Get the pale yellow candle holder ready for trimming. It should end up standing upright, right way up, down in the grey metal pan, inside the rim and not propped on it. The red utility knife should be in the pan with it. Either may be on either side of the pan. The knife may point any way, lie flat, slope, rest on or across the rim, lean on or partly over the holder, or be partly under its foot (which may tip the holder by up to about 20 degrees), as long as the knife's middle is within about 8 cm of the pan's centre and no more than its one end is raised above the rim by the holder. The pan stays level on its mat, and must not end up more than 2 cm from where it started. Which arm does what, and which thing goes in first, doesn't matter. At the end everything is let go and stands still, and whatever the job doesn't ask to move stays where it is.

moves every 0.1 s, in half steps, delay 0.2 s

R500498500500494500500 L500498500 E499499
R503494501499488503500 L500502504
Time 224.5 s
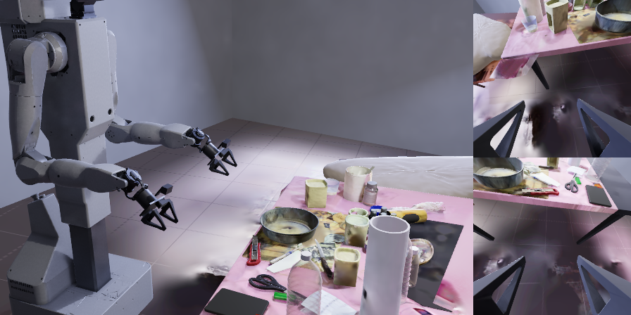C520 R445701638570562465467485407089e306670698 L496698765575561475460512409089e353670816 E500544

R503490497498476505500 L496500506
R503484492498468505500 L497496508500498500500
R501480487496464506500 L493496509498496501500
R505476485494462507500 L491496510
R507476484494460507500 L489494511498496501500
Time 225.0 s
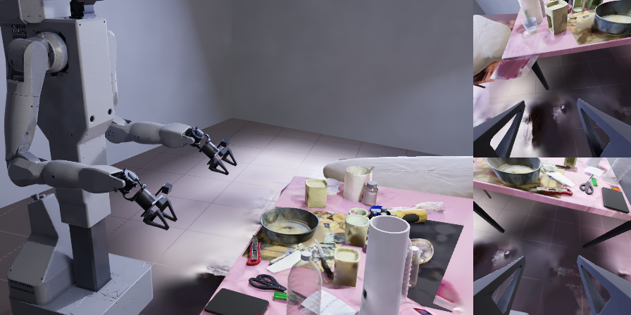C520 R446701641573565481486487402089e303668687 L495697764576560474460512409089e352670816 E500544

R508476486496460506500 L487492511498496501500
R507480484496460506500 L486490514498494501500
R507480484496460506500 L484490513496494501500
R507478484494462507500 L482488515496494501500
R506478483494462507500 L481486516496494501500
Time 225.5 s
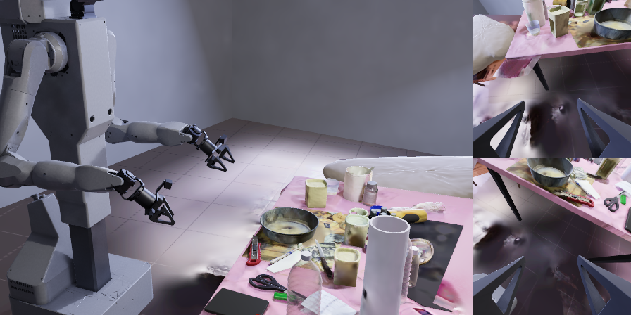C520 R447697642573568508522487403089e301661663 L493694766577559475462510408089e349670815 E500544

R507478484496462506500 L481484516496492501500
R508478482496462506500 L481484516496492501500
R509478484496462506500 L479484512496494501500
R509476484495462504500 L478484515496494501500
R511476483495462504500 L479486519496492501500
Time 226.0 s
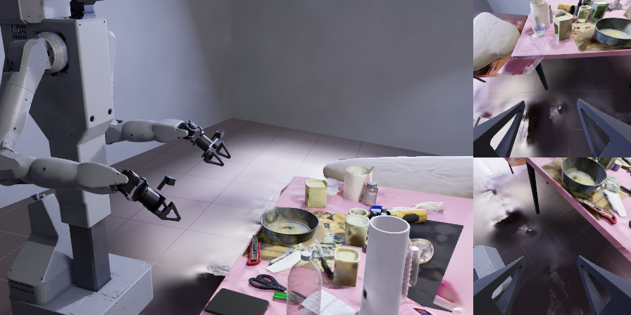C520 R447693643561572533556489418089e307651646 L489688768578558476467506406089e343670813 E500544

R511478483496462506500 L479486519496492501500
R511478485498462505500 L482488514496494501500e482498509
R513474484497462503500 L484488513496496501500e486498514
R512476487495462504500 L486490514498496501500
R512476487495462504500 L486492514
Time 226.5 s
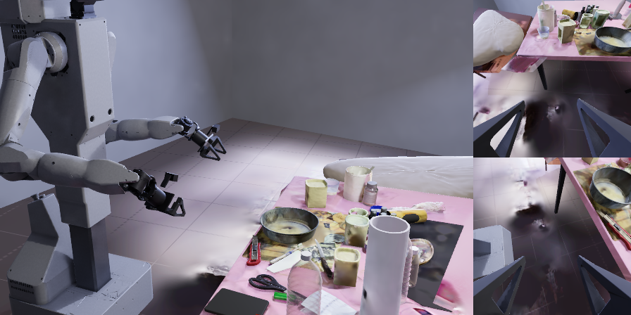C520 R447690644542574552582493443089e318643636 L484683771579556477472501404089e338670812 E500544

R513476489497462503500 L487494511499496503500
R514476486498464505500 L489496511
R515478494500464504500 L493498509498496501500e495498515
R514480497499464503500 L492500507e497498520
R513484495499474503500e547466488 L495502508
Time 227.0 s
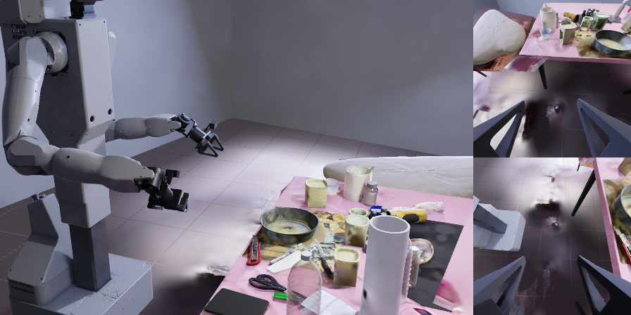C520 R447686642518576562597497475089e333637633 L482680773580556478474499403089e335670813 E500544

R510488494497484503500e530466482 L497500510
R507488491498494501500 L500500504
R504488481 L500502504
R499496486 L500504504
R497500493 L500504504
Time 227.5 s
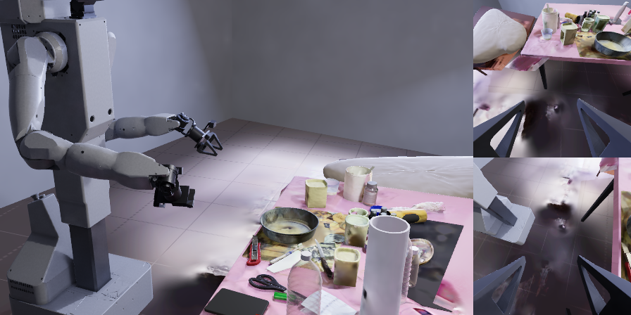C520 R449684644505576565600499493089e343632632 L481680774580556479475499403089e335670815 E500544

R498500494 L500504504
R498500494 L500504504
hold
hold
hold
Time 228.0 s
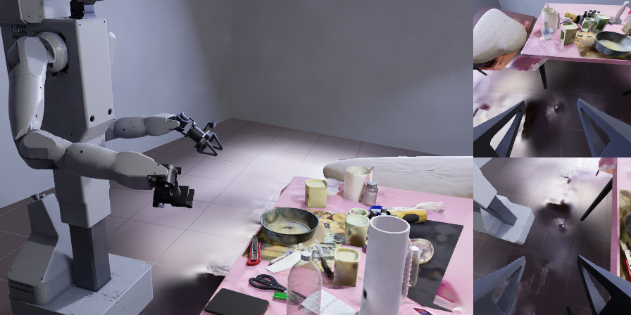C520 R449684642505576564600499492089e342631632 L481680774580556479475499403089e335670815 E500544

B505499500
B510498500
B515497500
B518496500
B520495500
B520494500
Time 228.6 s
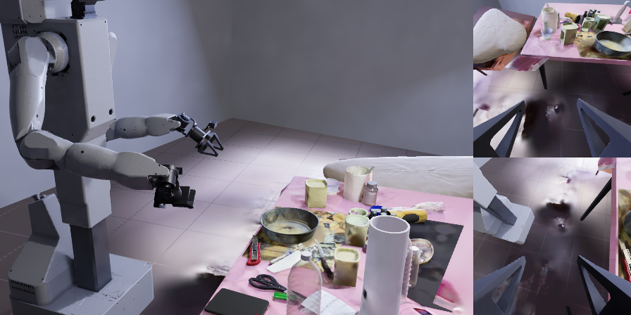C520 R451684641505576564600499492089e344631631 L482680773580556479475499403089e336670814 E500544

B520494500
B520494500
B519495499
B519495500
B519495500
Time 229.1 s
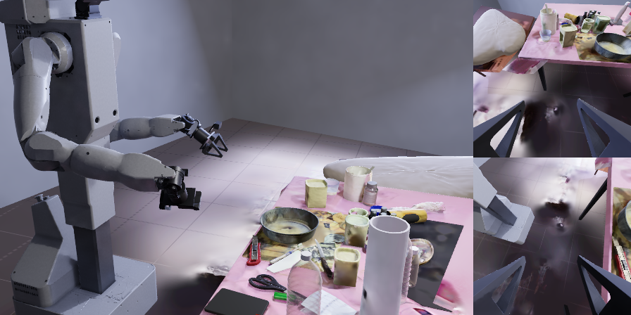C520 R456684638505576564600499492089e349631627 L487680770580556479475499403089e341670811 E500544

B519495500
B520494500
B520494500
B520494500
B520495500
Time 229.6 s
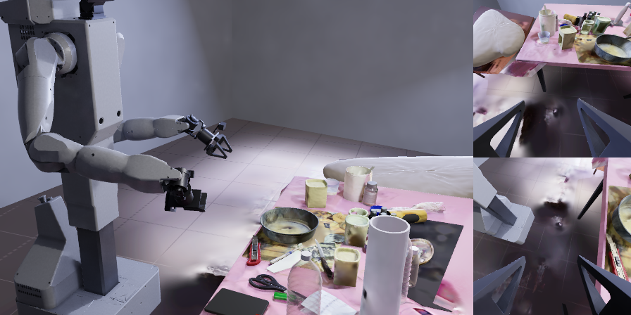C520 R461684634505576564600499492089e354631624 L492680766580556479475499403089e346670808 E500544

B520495500
B520495500
B520495500
B519494500
B519494500
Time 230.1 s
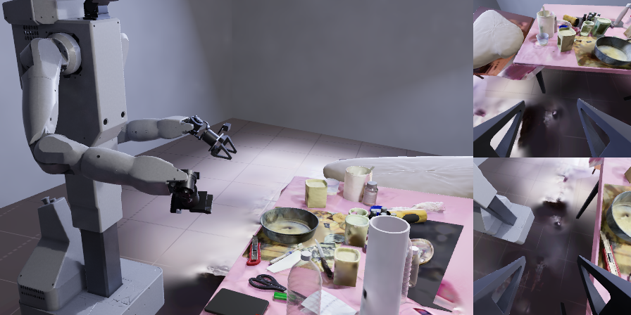C520 R466684631505576564600499492089e359631621 L498680763580556479475499403089e351670804 E500544

B519494500
B520495500
B520495500
B520495500
B520495500
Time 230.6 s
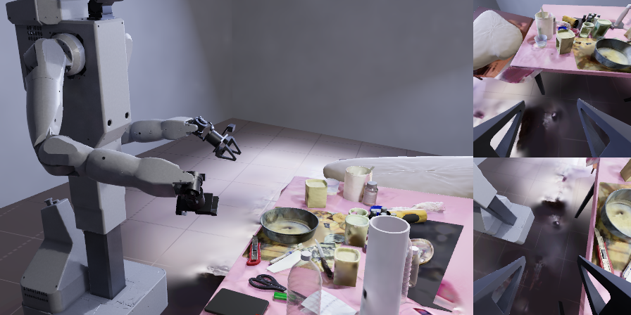C520 R471684628505576564600499492089e364631617 L502680760580556479475499403089e356670801 E500544

B520494500
B519494500
B519494500
B519495500
B520495500
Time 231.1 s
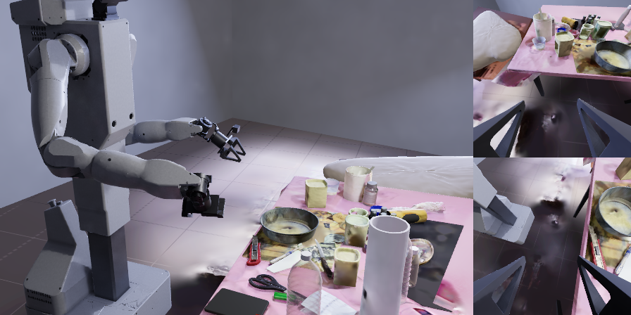C520 R476684624505576564600499492089e369631614 L508680756580556479475499403089e361670797 E500544

B520495500
B520495500
B520494500
B520494500
B520494500
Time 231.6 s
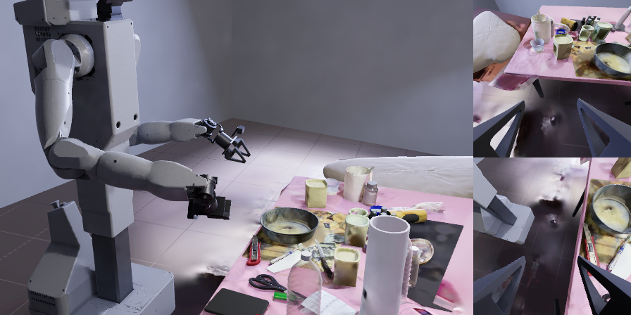C520 R481684621505576564600499492089e374631610 L513680753580556479475499403089e366670794 E500544

B520495500
B519495500
B519495500
B519495500
B520494500
